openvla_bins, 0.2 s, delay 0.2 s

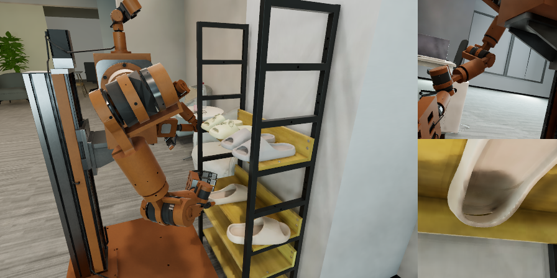R 20 307 1235, 91 39 10, -27 78 -56, 86, tips -130 -41 141, -189 -138 130, -167 -169 125, -139 -193 114. L -244 24 1359, 58 52 -62, -32 -56 -76, 94, tips -132 47 138, -187 154 121, -162 183 121, -133 207 109. Camera 1230, 0 -94 -34

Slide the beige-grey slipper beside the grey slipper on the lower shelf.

113 126 122 128 128 128 191 128 128 128 128 128 128 128 128 128 128 128 128 128 128 128 128 128 128 198 128 128 128 128 128 128 128 128 128 128 128 128
